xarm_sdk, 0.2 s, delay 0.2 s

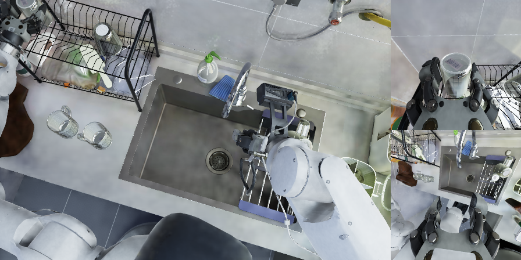R 407 4 451, 31 43 -85, 38 -87 -30, 68. L 488 721 346, 98 21 -3, 21 -98 0, 67. Camera 185 19 1173, 23 13 -96, 49 -87 0
right.set_servo_cartesian([406.8, 4.4, 450.5, -160.2, -25.6, 14.4])
right.set_gripper_position(480)
left.set_servo_cartesian([487.7, 720.6, 345.7, -170.7, -88.5, 2.7])
left.set_gripper_position(470)

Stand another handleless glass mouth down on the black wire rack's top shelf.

right.set_servo_cartesian([406.8, 4.5, 450.5, -160.2, -25.6, 14.5])
right.set_gripper_position(481)
left.set_servo_cartesian([486.8, 720.3, 305.5, -177.6, -87.9, 9.7])
left.set_gripper_position(182)
